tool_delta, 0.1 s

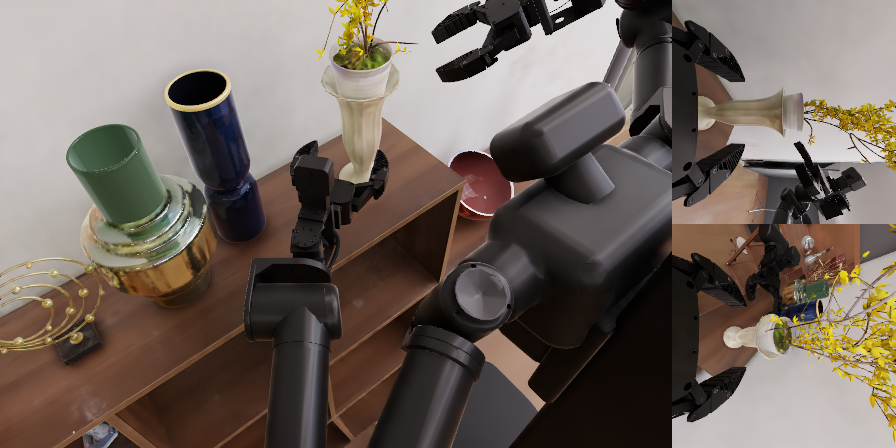R 134 465 727, -85 52 5, 6 0 100, 105. L -9 568 635, 26 0 96, 96 0 -26, 105. Camera 1142, -4 78 63, 100 5 0

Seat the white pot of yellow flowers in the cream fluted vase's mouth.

R501499491500501499501 L500500500500500500500
